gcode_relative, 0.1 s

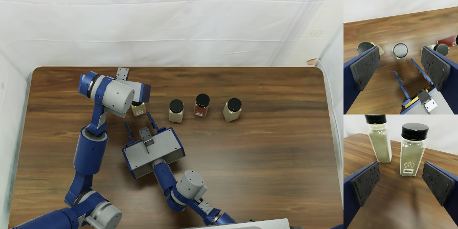R 429 98 64, 85 28 -45, 32 -95 1, 64. L 481 110 186, 31 -19 -93, -29 -95 10, 61. Camera 64 37 1205, 32 -3 -95, -10 -99 0

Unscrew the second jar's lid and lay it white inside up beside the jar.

T1 G91 G1 X0.2 Y0.4 Z0.7 A0.1 B-0.1 C-0.2 S64.4
T2 G91 G1 X0.4 Y-0.4 Z-0.6 A0.2 B0.2 C-0.3 S61.5
